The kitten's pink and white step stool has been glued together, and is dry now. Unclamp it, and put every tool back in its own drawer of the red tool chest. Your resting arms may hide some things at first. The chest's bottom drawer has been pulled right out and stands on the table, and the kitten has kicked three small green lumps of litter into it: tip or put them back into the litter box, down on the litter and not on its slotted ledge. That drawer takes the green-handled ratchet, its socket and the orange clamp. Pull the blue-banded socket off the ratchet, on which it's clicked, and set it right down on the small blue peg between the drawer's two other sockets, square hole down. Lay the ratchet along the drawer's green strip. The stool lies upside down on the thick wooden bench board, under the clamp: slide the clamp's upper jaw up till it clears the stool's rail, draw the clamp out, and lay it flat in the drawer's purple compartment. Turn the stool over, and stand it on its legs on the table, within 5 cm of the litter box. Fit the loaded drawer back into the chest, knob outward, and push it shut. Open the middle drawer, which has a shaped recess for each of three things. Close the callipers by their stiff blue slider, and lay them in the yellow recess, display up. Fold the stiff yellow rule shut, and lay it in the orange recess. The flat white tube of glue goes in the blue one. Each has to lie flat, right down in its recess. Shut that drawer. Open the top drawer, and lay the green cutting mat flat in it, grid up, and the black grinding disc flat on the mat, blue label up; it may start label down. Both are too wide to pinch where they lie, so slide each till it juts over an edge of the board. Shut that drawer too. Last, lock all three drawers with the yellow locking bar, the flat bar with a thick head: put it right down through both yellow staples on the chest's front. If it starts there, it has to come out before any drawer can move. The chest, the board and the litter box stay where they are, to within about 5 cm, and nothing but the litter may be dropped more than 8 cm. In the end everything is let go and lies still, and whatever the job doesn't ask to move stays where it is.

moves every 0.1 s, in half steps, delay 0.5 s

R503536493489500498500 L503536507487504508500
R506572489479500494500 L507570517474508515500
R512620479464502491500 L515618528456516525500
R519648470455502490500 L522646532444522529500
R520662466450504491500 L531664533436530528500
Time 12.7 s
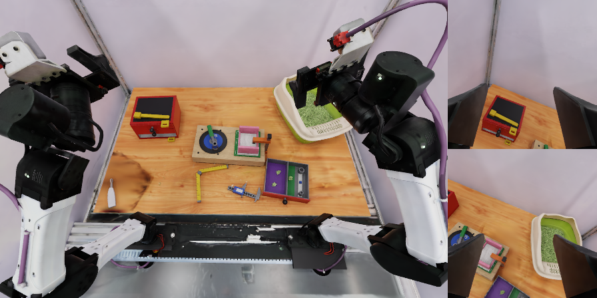C559 R545585353471513595593480531088 L420573348469483593593472526088

R522666463446504494500 L535672534431532525500
R520664464446506496500 L534672532430534519500
R518666464444506496500 L535674534428534516500
R517668462444508496500 L534676532428534509500
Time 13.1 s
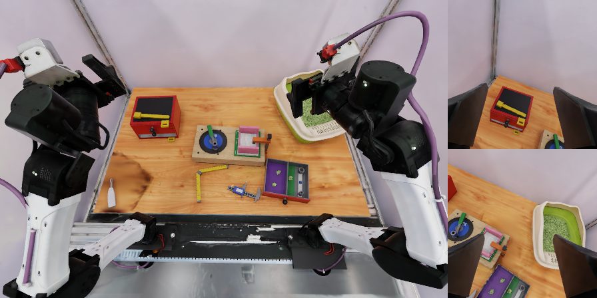C559 R546600351472528592592479534088 L420586351472496596595484527088

R517664462445508498500 L534674530429534503500
R517662462445510500500 L533672526430532497500
R517660462445512500500 L531662523431530492500
R513658463445514500500 L530636519443526488500
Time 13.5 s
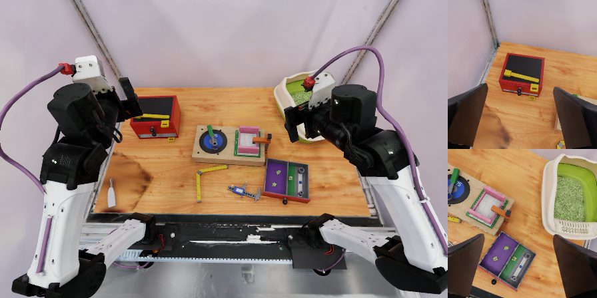C559 R550630346478557579592484537088 L423616358484533593599504516088

R512662465445514500500 L527616515451522487500
R511642470451514501500 L520568507472516489500
R508618478460512503500 L512528500488510492500
R499562494481510506500 L507502497499506496500
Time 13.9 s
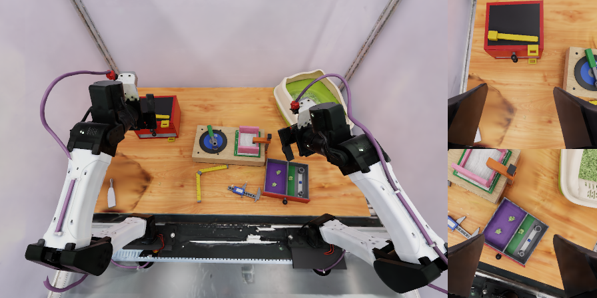C559 R553653342484576563593490536088 L427640362494563578600508502088

R495524505495506507500 L504494497
R494502509501504506500 L502492498
R495498507503504506500 L502492498
R497498505501504504500 L502492498
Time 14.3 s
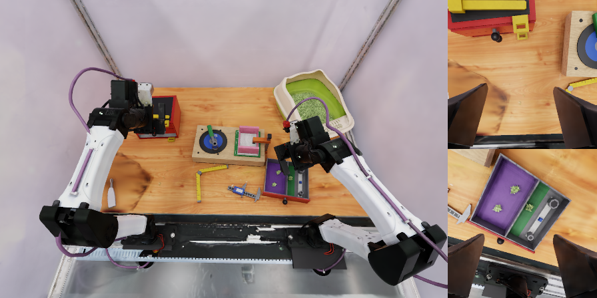C559 R556677335490592538594497533088 L429655364502579562600503493088

R497498505 L500492498
R499498504 L500494498
L498496498
hold
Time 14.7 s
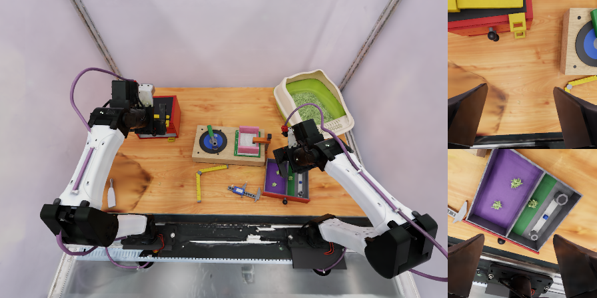C559 R555680335489593535595499532088 L430655364503579562600502492088

hold
hold
hold
hold
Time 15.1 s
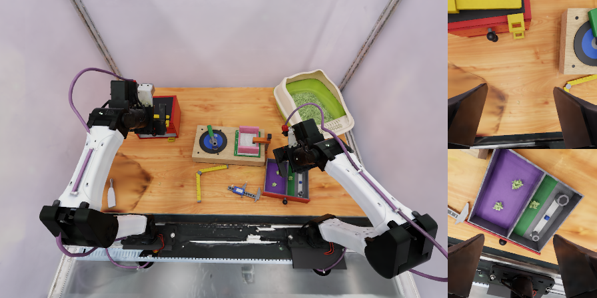C559 R555680336489593536595500530088 L430655364504578563600502491088

hold
hold
L492522510508498499491
L481546518518494497491
L478552522522494496485
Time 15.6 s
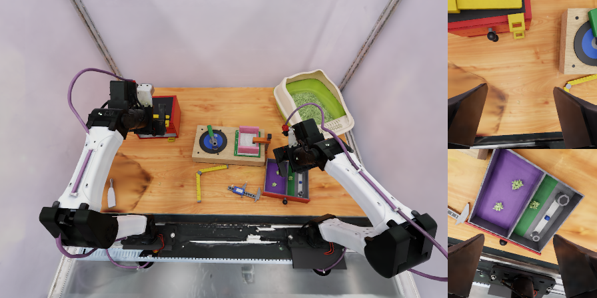C559 R555680336489593535595500530088 L430655364504578563600502492088

L481532530526496497492
L490506543532498496487
L492502542532498498493
L487512539530498496490
L485518537530496498495
L483522540532496498492
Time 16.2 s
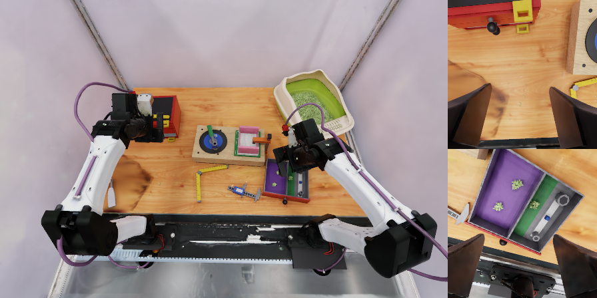C559 R555680336489593535595500530088 L426666362502577563600501495072

L483522542534498498495
L485512541535498500488
L486504543535498500491
L487498541533498500486
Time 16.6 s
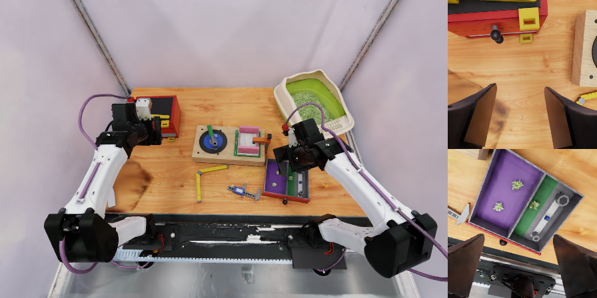C559 R555680336489593536595500530088 L424671365502571571600500497061

L487498539533498500492
L478522545539496501494
L471546550545494502500
L465560553547494503500
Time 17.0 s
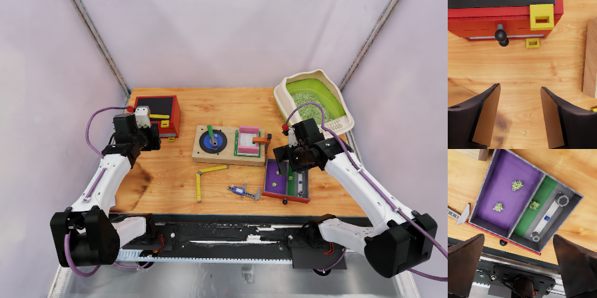C559 R555680336489593536595500530088 L422680367501565576600499500048

L464552558549494503500
L476500559548498505500
L488456555546500506500
L497432547540502505500
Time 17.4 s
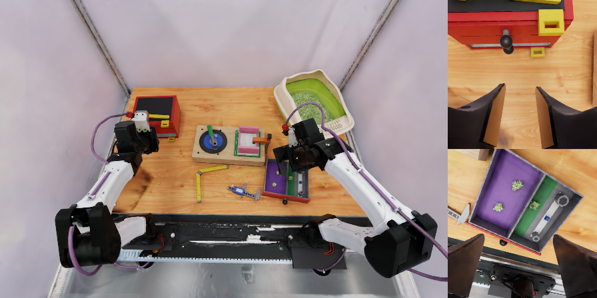C559 R555680336489593536595500530088 L419687369499556583600499502040

L498442535529502503500
L502466520516502501500
L501478514510502500500
L500486510506500501500
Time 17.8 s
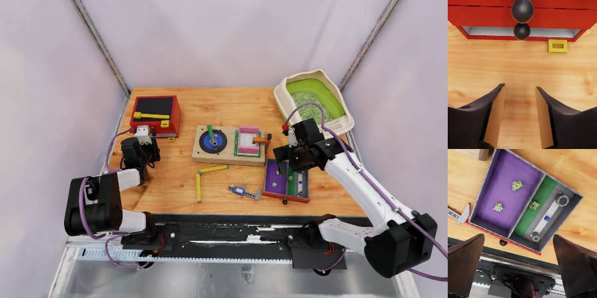C559 R555680336489593536595500530088 L414701372495548588600499506040

L501492508
L501496504
hold
hold
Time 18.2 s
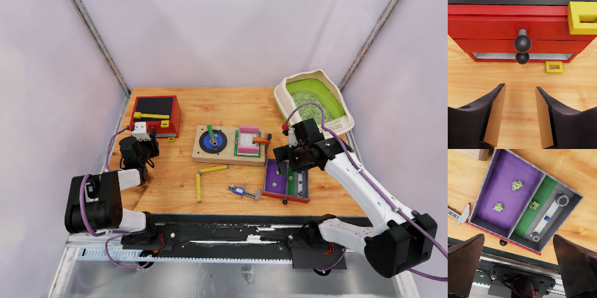C559 R555680336489593536595500530088 L414695376496538592600500505040

hold
L501504518
L502508534
L501512551
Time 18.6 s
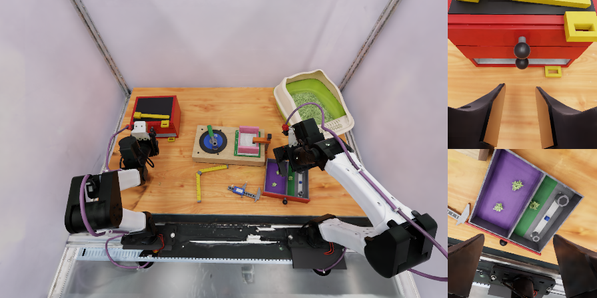C559 R555680336489593536595500530088 L414694377496536593600500505040

L503506560
L501498561506500501500
L499496559506498501500
L500492543506498501500
L503490526506498501500
L503488514
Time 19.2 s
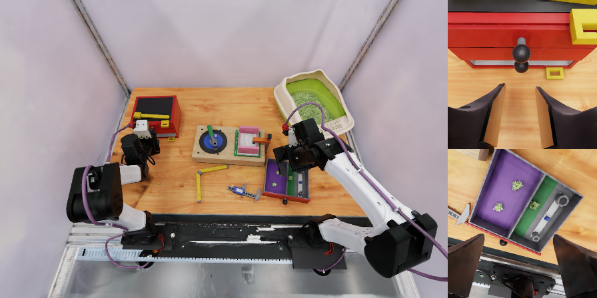C559 R555680336489593536595500530088 L415698381497539592600500504040

L502488510
L501492508
L501492508
L501494508
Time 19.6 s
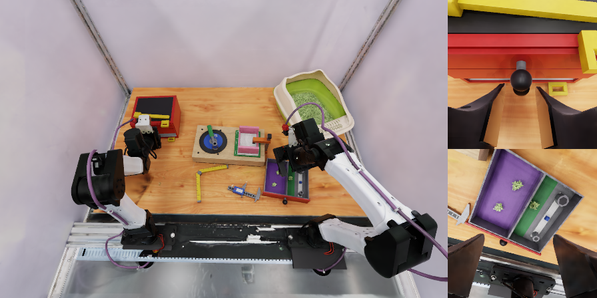C559 R555680336489593536595500530088 L414699387497538592600500504040

L501494506
L501498504
hold
hold
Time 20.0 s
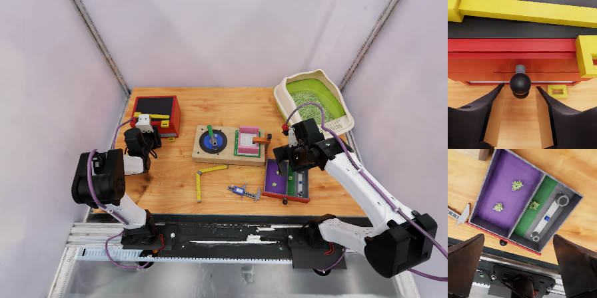C559 R555680336489593536595500530088 L414698388496537593600501504040

hold
hold
hold
L500500500500500500460
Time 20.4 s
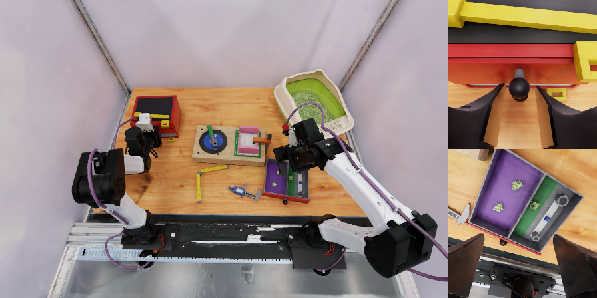C559 R555680336489593536595500530088 L414698389495536593600501505040

L500500500500500500460
L500500500500500500473
L500500500500500500481
L500500500500502500480
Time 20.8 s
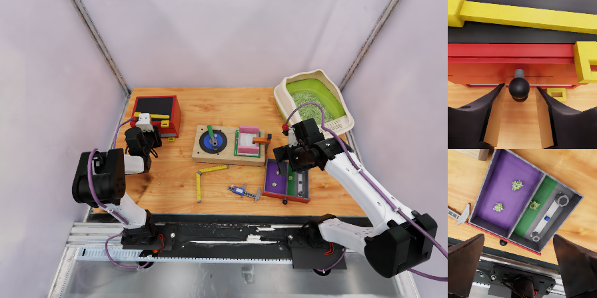C559 R555680336489593536595500530088 L414698389495536593600500505040

L500500500500500500480
L501500473492500500490
L502502445482500499490
L501504416473500499490
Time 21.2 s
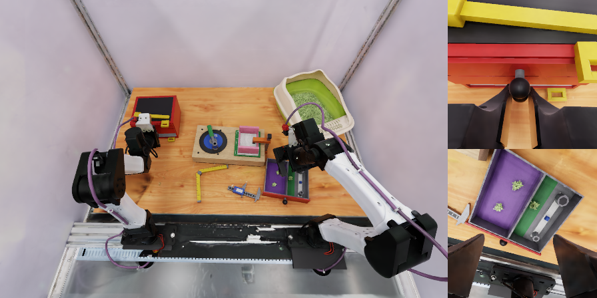C559 R555680336489593536595500530088 L414698389495536593600501505020

L499508394467500498490
L498508389467500498490
L502508390467502498490
L502506390467504498490
L502506392469504500490
L503506420478504500490
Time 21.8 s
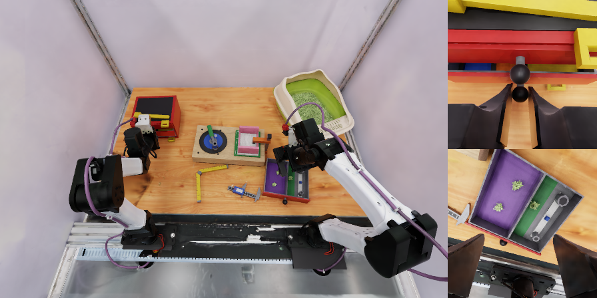C559 R555680336489593536595500530088 L415698381494545589600501506020

L503506428482504499490
L502504436484504499490
L502504435484504499490
L502504445486504499490
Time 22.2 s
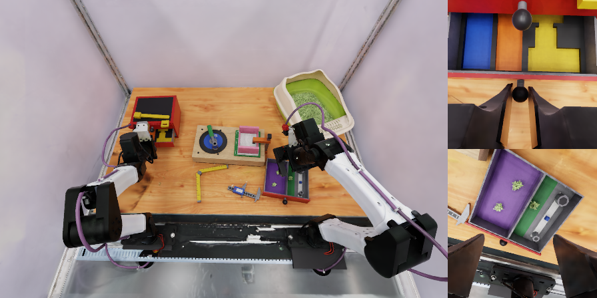C559 R555680336489593536595500530088 L415698366494560580600501507020

L501502453487504498490
L501502461490504500490
L501502463492504500490
L502502465492504500490
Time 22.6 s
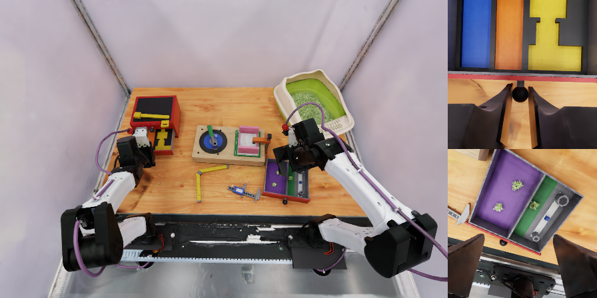C559 R555680336489593536595500530088 L415699356494568573600501507020

L502502465492504500490
L502502467492504500490
L502502467492504500490
L501502473494504499490
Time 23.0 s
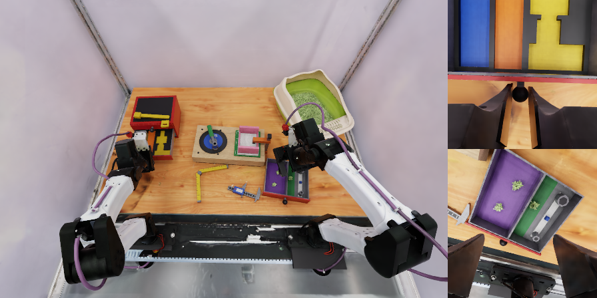C559 R555680336489593536595500530088 L415699352494571570600501507020

L500502478494504499490
L501500484496504499490
L501500486498504498490
L501500486
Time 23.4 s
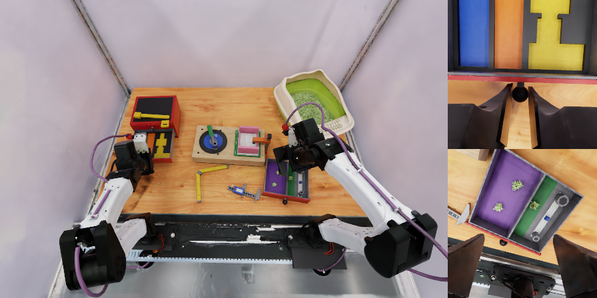C559 R555680336489593536595500530088 L415699348494573568600501507020

L502500487
L500500490
L502500491
L502500491
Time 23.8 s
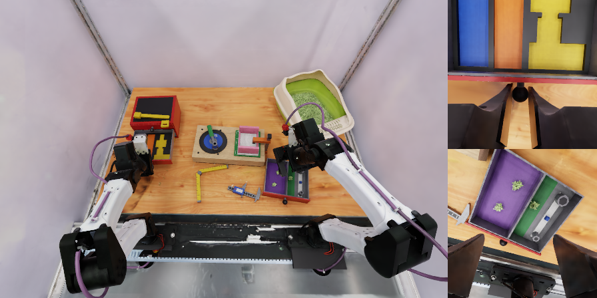C559 R555680336489593536595500530088 L415699347494574567600501507020

L502500491
L502500491
R475508495500486500487 L502500491498504498516
R449518487500474500487 L502500491498504498516
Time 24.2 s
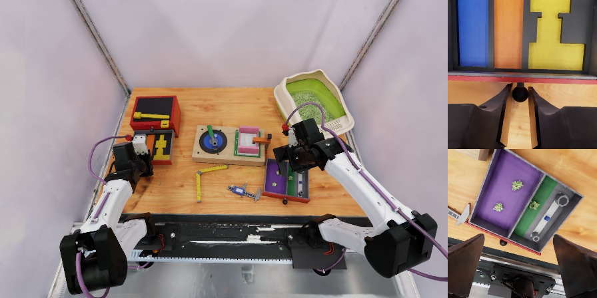C559 R555680336489593536595500530088 L415699347495574567600501506020

R421526482498460498490 L501476484498502500515
R403534481498450498500 L500452478498498500500
R422534486500460498488 L487450472496490499500
R446526494502472500489 L473460466492484500500
R444524492502470502490 L468492461485480497518
R428530487500462500500 L475512462481482495518
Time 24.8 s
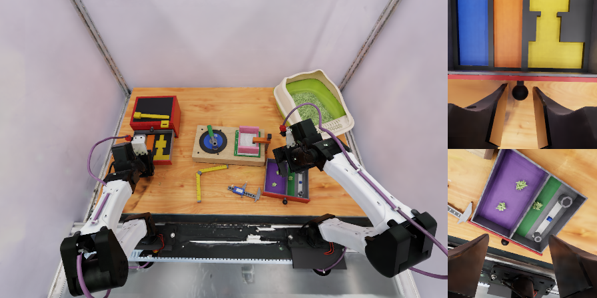C559 R550681335486593534592500538076 L415698346496574567600501505035

R428534485500460500490 L462512458479476496515
R439528489500466502491 L445502453479468496500
R440520493503468504490 L443498458481468497509
R429522489502462502495 L455500464483474497508
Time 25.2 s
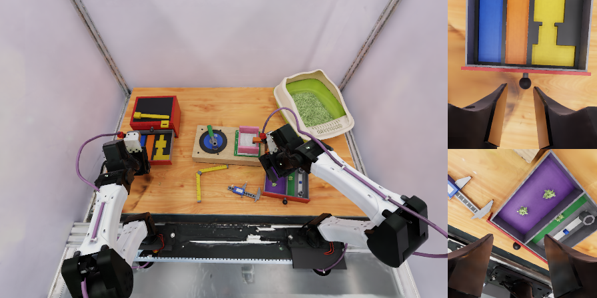C559 R540683333481593531585500553064 L412688344492572569599501511040

R422526484500458502493 L470510469483482497518
R421520488503460504500 L473512473485484497513
R411514492503456507500 L455506464483476497509
R397514491503450507500 L439500454481468495500
